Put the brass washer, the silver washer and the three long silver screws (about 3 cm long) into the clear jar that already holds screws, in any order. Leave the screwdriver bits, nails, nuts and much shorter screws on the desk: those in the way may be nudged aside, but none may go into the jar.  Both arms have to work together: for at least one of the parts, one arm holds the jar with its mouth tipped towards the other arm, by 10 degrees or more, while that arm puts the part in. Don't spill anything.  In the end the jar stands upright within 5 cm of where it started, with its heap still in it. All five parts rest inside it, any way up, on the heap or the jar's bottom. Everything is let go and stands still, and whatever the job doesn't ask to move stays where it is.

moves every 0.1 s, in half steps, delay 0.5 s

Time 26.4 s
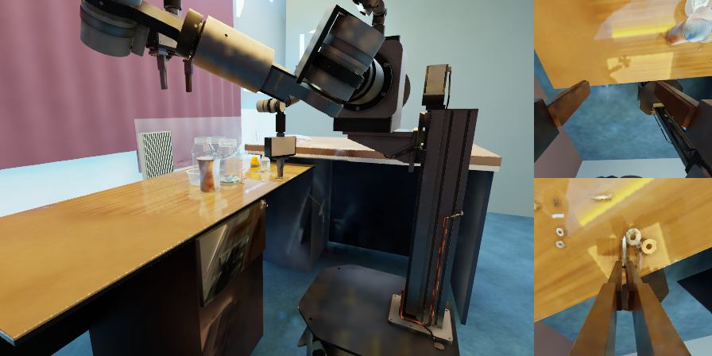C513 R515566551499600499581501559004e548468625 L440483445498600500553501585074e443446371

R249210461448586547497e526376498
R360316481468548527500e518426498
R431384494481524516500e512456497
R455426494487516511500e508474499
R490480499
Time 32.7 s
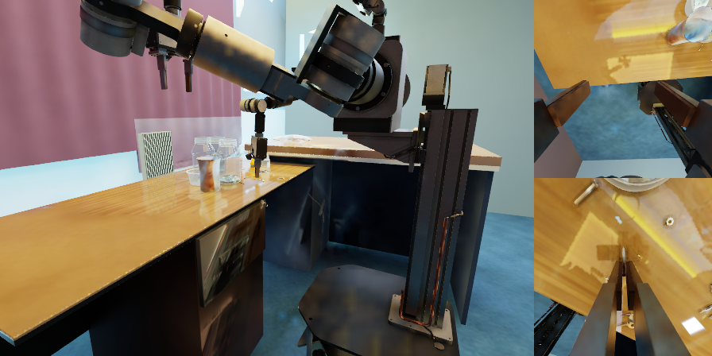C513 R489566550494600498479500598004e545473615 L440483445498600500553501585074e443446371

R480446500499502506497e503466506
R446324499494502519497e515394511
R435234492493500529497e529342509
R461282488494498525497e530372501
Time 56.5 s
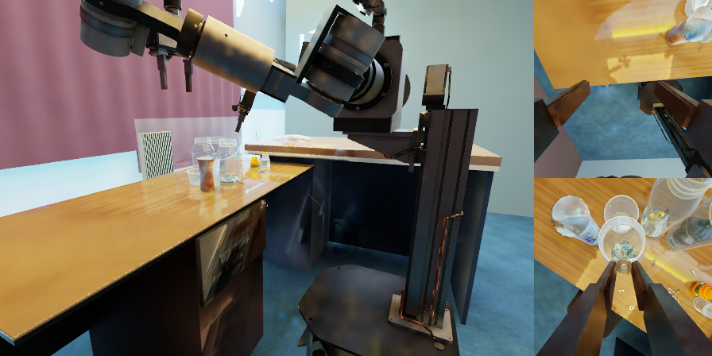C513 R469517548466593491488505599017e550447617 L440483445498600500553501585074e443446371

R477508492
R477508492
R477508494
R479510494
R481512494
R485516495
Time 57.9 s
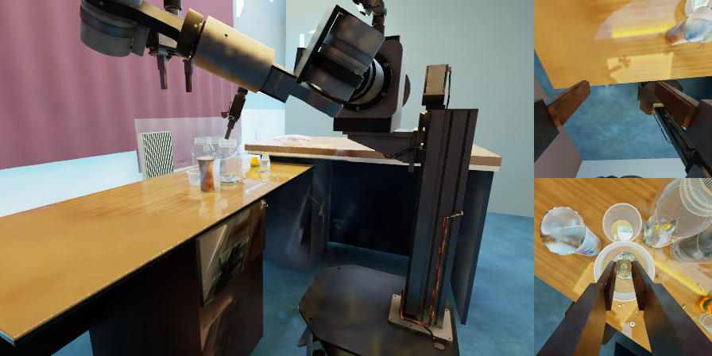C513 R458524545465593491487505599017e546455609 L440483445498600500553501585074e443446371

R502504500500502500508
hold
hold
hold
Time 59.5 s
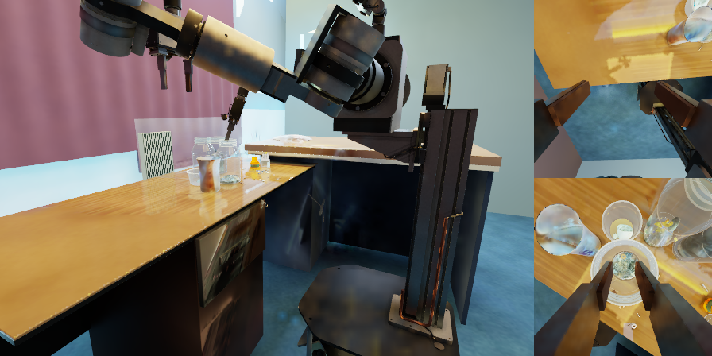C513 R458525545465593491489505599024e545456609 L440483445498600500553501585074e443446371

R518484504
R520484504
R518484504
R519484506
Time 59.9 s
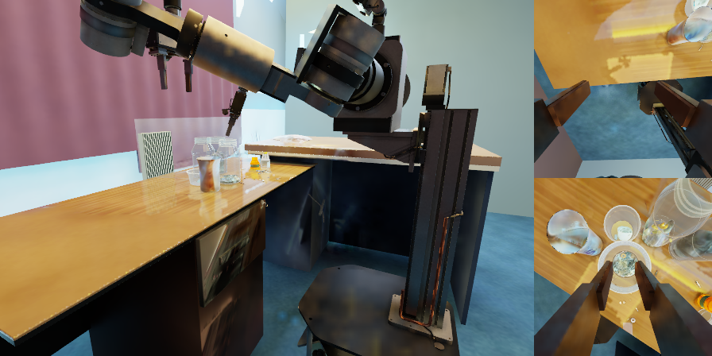C513 R460520546465593491488505599024e546454610 L440483445498600500553501585074e443446371

R519484506
R518484504
R510492503
Re498508502
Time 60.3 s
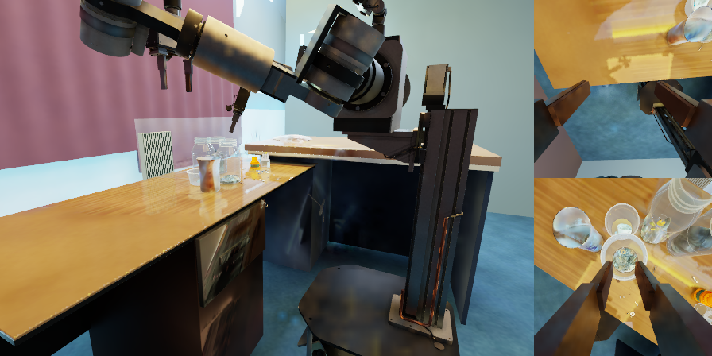C513 R464517547465593491488505599024e547452613 L440483445498600500553501585074e443446371

Re496510500
hold
hold
hold
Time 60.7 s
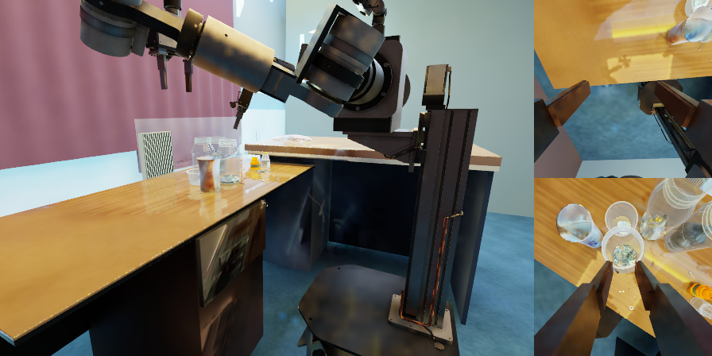C513 R467513548465593491488505599024e549450616 L440483445498600500553501585074e443446371

R514524501502500496500e500504504
R557584511503502488500e502518522
R613652523504506476500e506534544
R660690539507510465500e509542551
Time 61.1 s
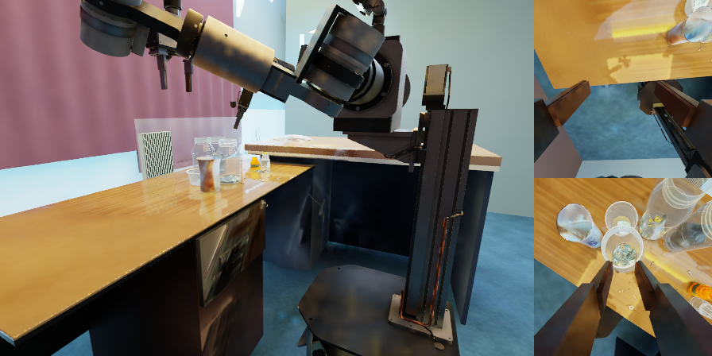C513 R468513548465593491488505599024e549451617 L440483445498600500553501585074e443446371

R690690550508512459500e511544551
R686658553508512461500e512538545
R626596538506508475500e509524529
R545532514501502492500e503508512
R508506503
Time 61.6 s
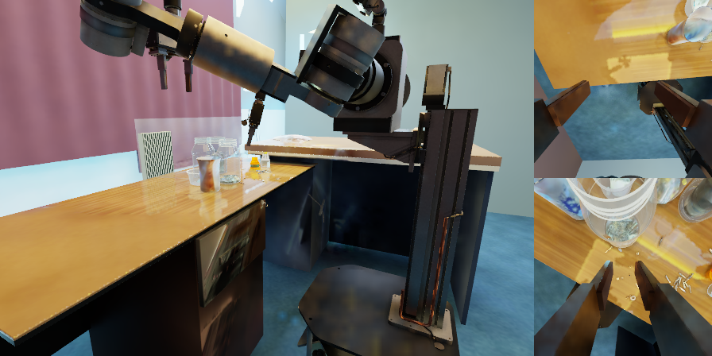C513 R486537551478597494493504600024e550455623 L440483445498600500553501585074e443446371

hold
hold
hold
R500510500
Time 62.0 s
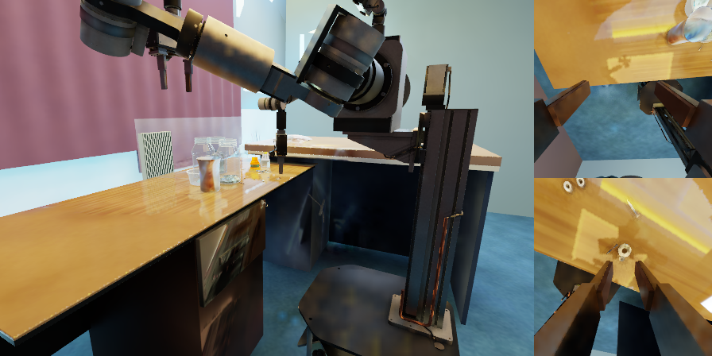C513 R517564559500600499500501600024e551462631 L440483445498600500553501585074e443446371

R500520500
R502516500
R502514500
R500518500
R500512500
R500506500
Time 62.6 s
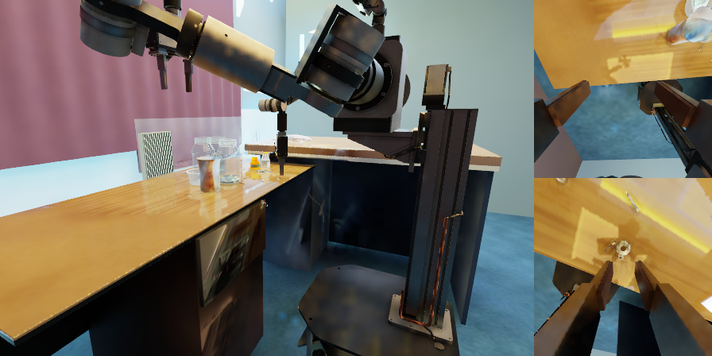C513 R517566560500600499500501600024e551463631 L440483445498600500553501585074e443446371

R500504500
R496504500
R492502499
R492500499
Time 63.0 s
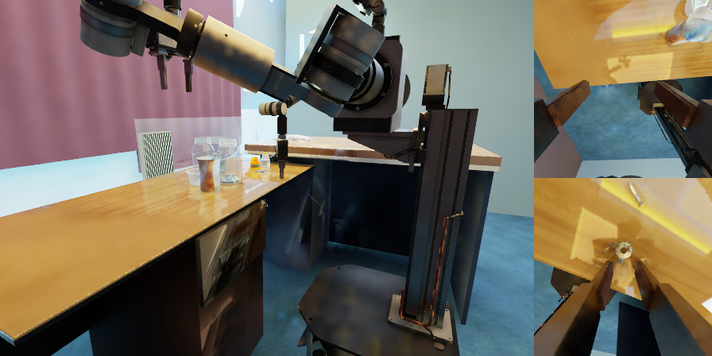C513 R517569560500600499500501600024e551465631 L440483445498600500553501585074e443446371

R492500499
R492500501
R492500501
R492500499e498514500
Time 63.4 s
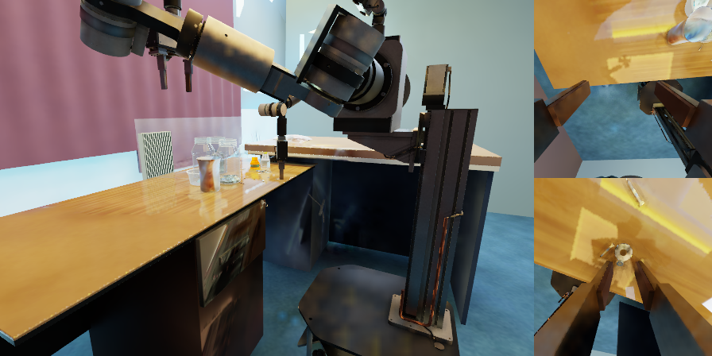C513 R517570560500600499500501600024e551466630 L440483445498600500553501585074e443446371

R492500499e498516500
R496500498500500500476
R500500500500500500476
R500500500500500500485
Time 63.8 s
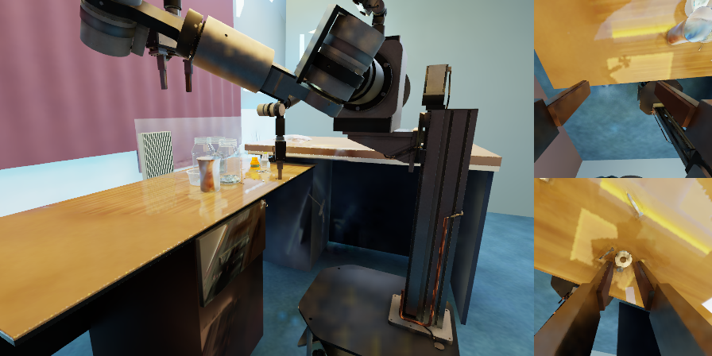C513 R515570560500600499500501600024e550466630 L440483445498600500553501585074e443446371

R500500500500500500485
R500500500500500500485
R500492500
R500484500
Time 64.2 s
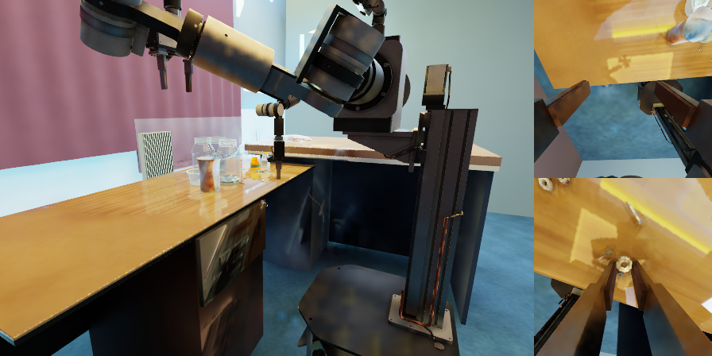C513 R514570560500600499500501600016e550468630 L440483445498600500553501585074e443446371

R500480498
R500476498
R498486500
R498496500
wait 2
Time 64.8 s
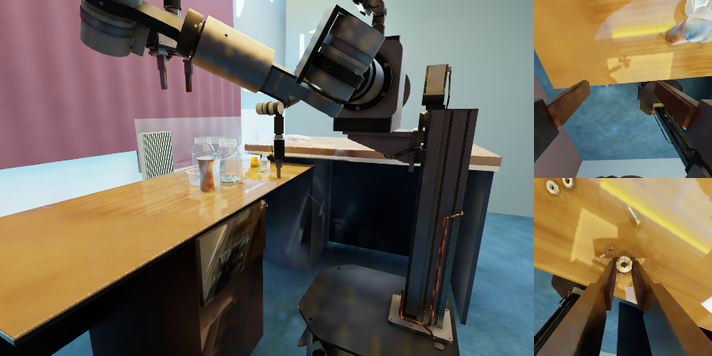C513 R514568560500600499500501600016e550467630 L440483445498600500553501585074e443446371

hold
R469478495499500506490e499490494
R397416478496500520490e496464476
R336346461493500533490e494436456
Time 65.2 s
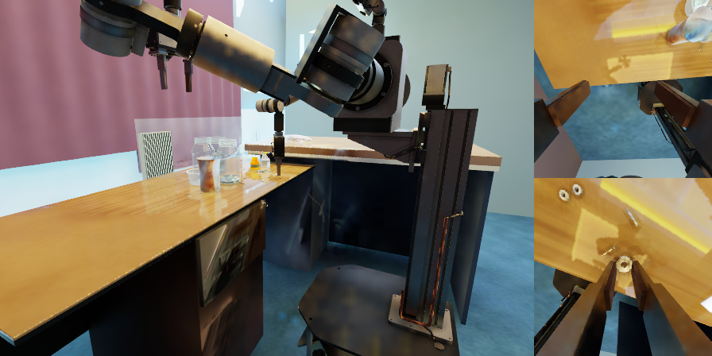C513 R514566560500600499500501600016e551464629 L440483445498600500553501585074e443446371

R325308454491500537490e495426446
R357316457491500533490e499432448
R415374472494500521490e501454464
R471452491499500508490e501482486
R496492498
hold
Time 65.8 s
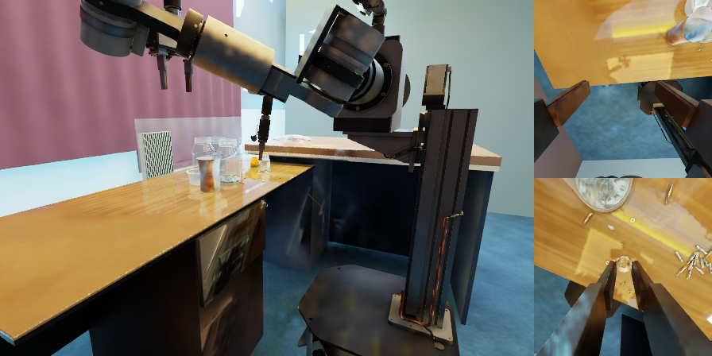C513 R488542554483598495500505600016e550457624 L440483445498600500553501585074e443446371

hold
hold
R490500497504484500490
R477500494510468501490
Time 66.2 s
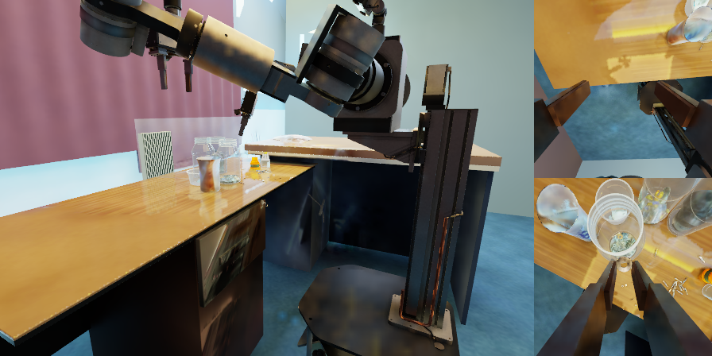C513 R473521549470595492499508600016e550448617 L440483445498600500553501585074e443446371

R475500490510468503490
R475500490508472503490
R475500492504484502490
R475502492
R475502492
R475500492
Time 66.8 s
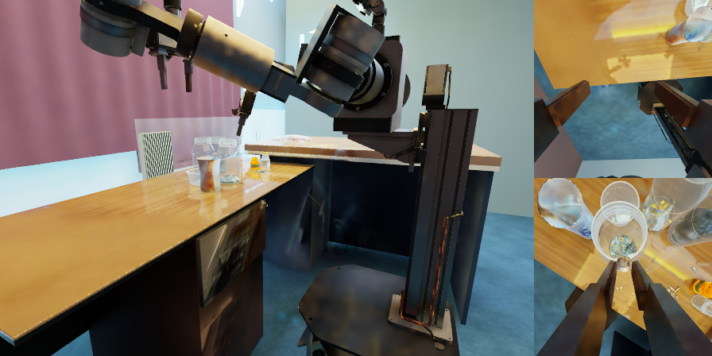C513 R470521549470595492484503599016e549449615 L440483445498600500553501585074e443446371

R475504492
R477508492
R485514493
R489522495e491528491
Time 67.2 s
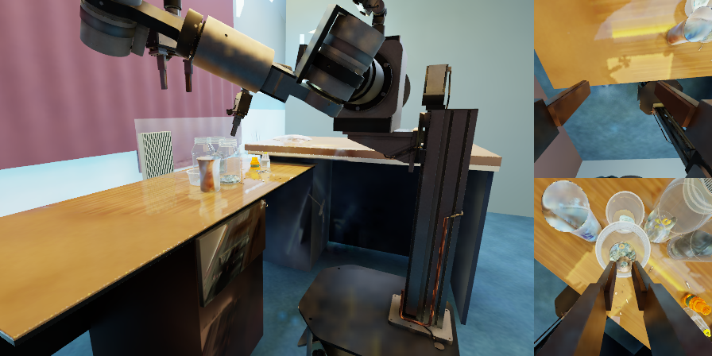C513 R464521547470595492474500597016e547451610 L440483445498600500553501585074e443446371

R496526498e492530499
R500528498
R500526500
R502528500
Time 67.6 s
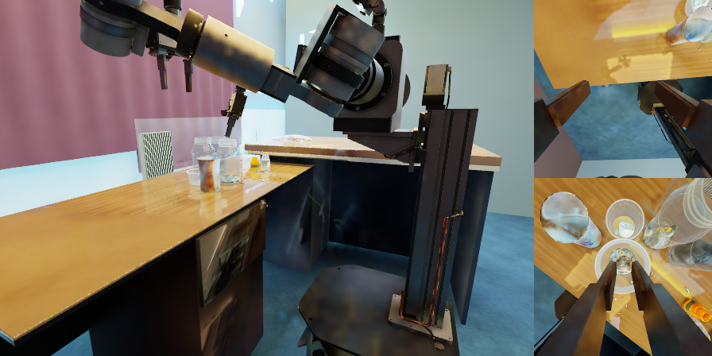C513 R459522546470595492474500597016e545453605 L440483445498600500553501585074e443446371

R502528500
R500526500
R500516500
R500504500500500500514
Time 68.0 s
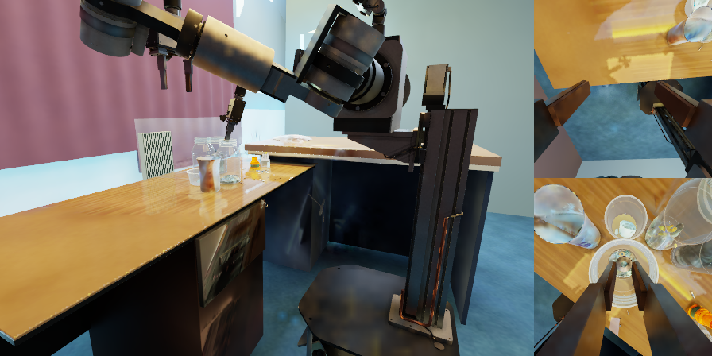C513 R458527545470595492474500597016e544458605 L440483445498600500553501585074e443446371

R500500500500500500508
Re498510498
Re498510500
hold
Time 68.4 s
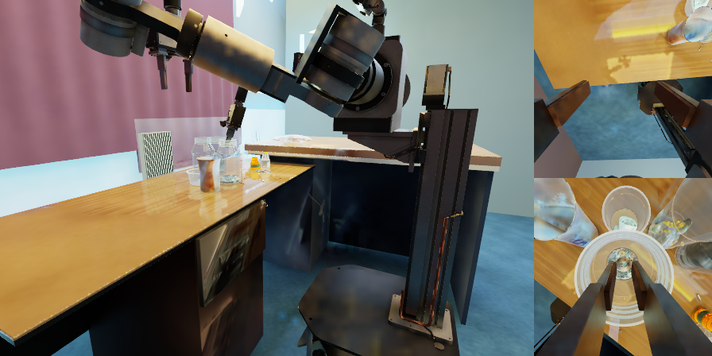C513 R458533545470595492474500597016e544461606 L440483445498600500553501585074e443446371

hold
hold
R500490500
R500480500
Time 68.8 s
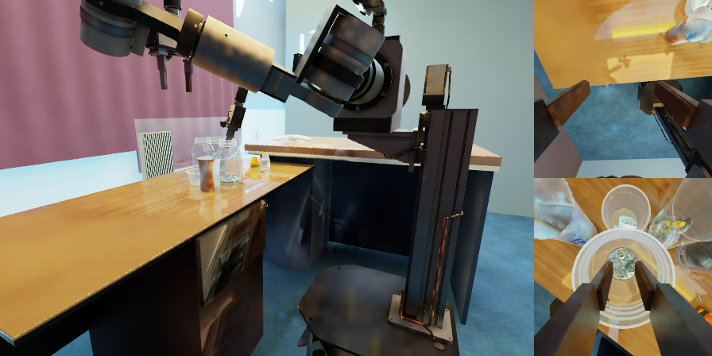C513 R458533545470595492474500597024e544462606 L440483445498600500553501585074e443446371

R500476500
R500476500
R498474500
R498476500
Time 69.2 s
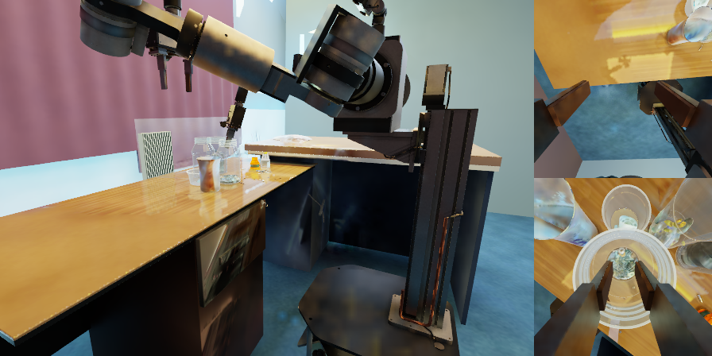C513 R458532545470595492474500597024e544462606 L440483445498600500553501585074e443446371

R500476500
R500476500
R500476500
R500476498e499498494
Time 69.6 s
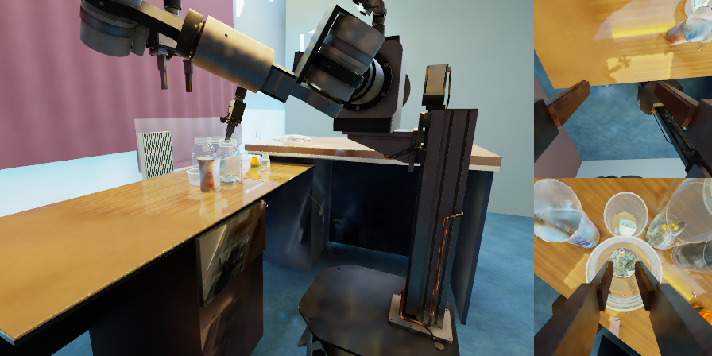C513 R458528545470595492474500597024e544459605 L440483445498600500553501585074e443446371

R500486498e497504494
hold
hold
hold
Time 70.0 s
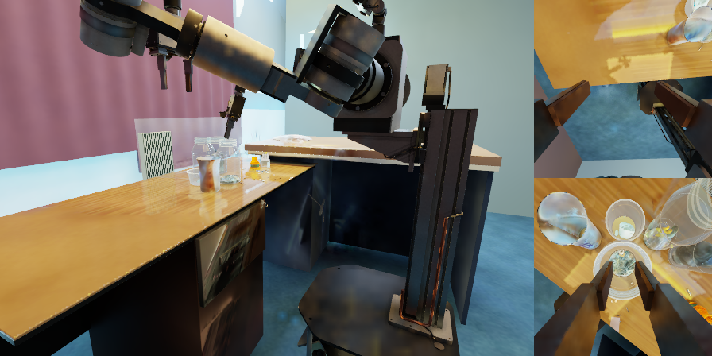C513 R458522546470595492474500597024e544457605 L440483445498600500553501585075e443446371

R506500501499504512540
R510500501498506526540
R514502503499506530528
R516502502497508530511
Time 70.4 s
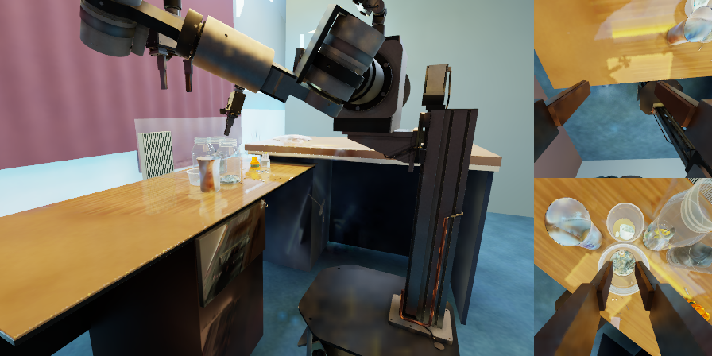C513 R458520545470595492474500597024e545456605 L440483445498600500553501585075e443446371

R514502503497508530500
R514502503499506528500
R516500500499506530500
R516500500497508530500
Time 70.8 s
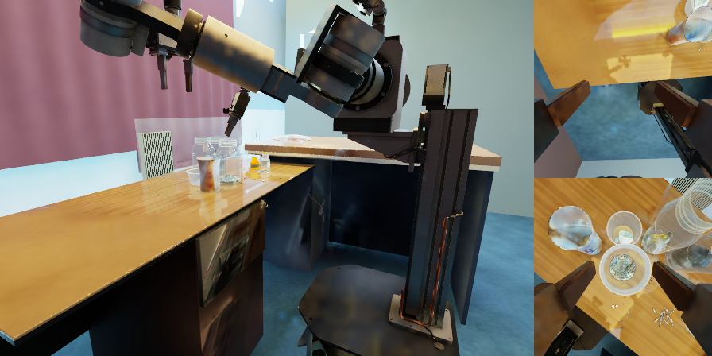C513 R459520545458590492477498597067e546455613 L440483445498600500553501585075e443446371

R516502500497506530500
R516502500499506530500e501512510
R516500500499506530500e496520502
R516502497497506528500
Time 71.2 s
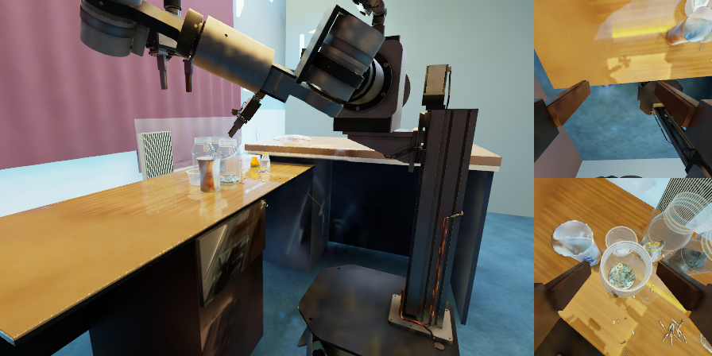C513 R462520545437578493484496599074e550453622 L440483445498600500553501585075e443446371

R510502497498504516500
R508502497497502514500
R510500499498504520500
R512502497500504516500
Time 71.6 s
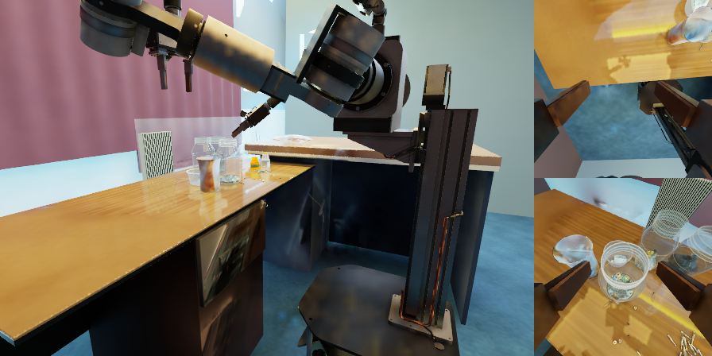C513 R465520545420560496491495599074e551453625 L440483445498600500553501585075e443446371

R510502497498504516500e491534495
R508500499498504518500e492542497
R510500497497504514500
R508500497499502512500
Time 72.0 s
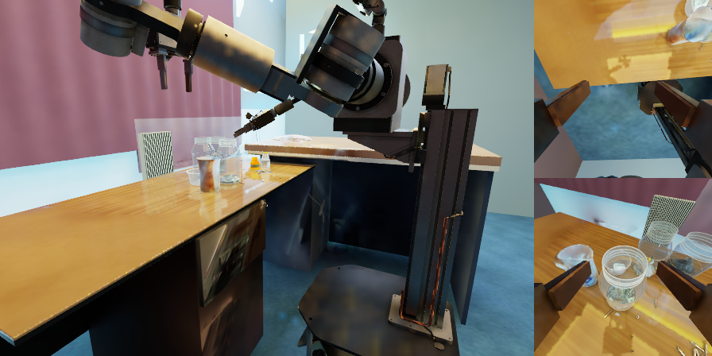C513 R467520545411546498496496600074e550457624 L440483445498600500553501585075e443446371

R510498497498504518500
R512492499496506526500
R514492495497506528500e488560479
R514490497497506530500e490568479
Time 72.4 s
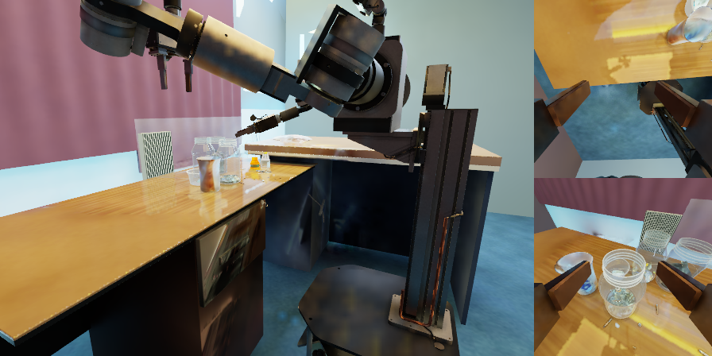C513 R469519545406534501500496600074e548463622 L440483445498600500553501585075e443446371

R510500497497502514500
R504502498
hold
hold
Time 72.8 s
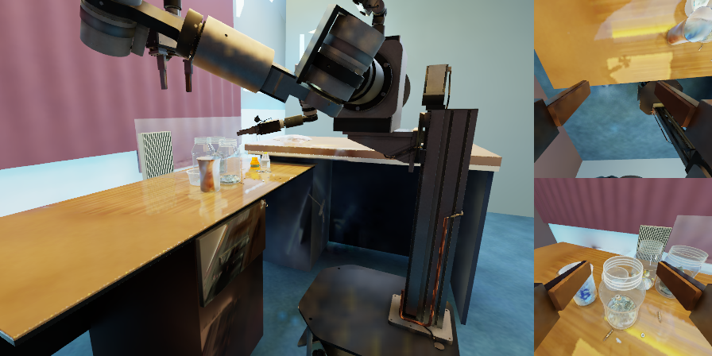C513 R471517545402517505504498600074e546469618 L440483445498600500553501585075e443446371

hold
R494512501
R490522501
R490524501
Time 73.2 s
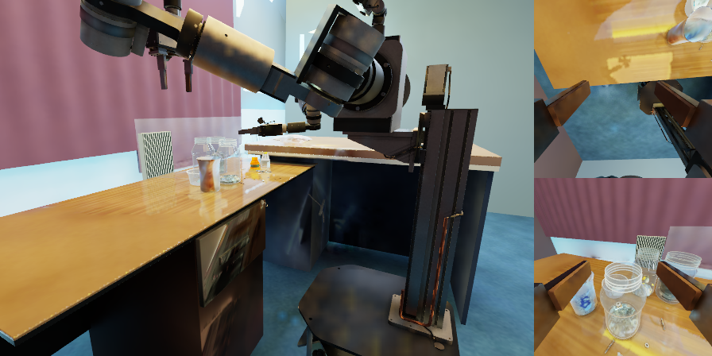C513 R473517545400508506506500600074e545476616 L440483445498600500553501585075e443446371

R490524501e503544508
R488524501e505552510
R488528503
R490526501
R488524501
R484518502e507540505
